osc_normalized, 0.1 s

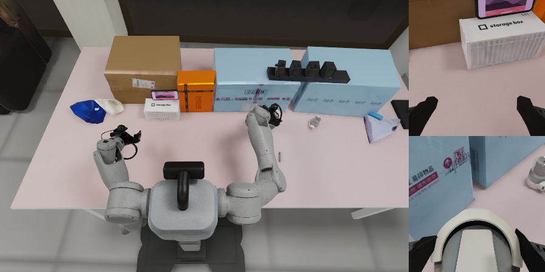R 571 -482 156, 50 -60 -62, -78 -62 -3, 76. L 459 308 161, 78 -21 -60, -25 -97 0, 82. Camera -189 -46 1276, 48 -2 -88, -1 -100 2

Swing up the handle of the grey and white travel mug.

[-0.004, 0.005, 0.006, -0.077, -0.077, 0.007, -0.59, 0.000, 0.000, 0.000, 0.000, 0.000, 0.000, -1.00]
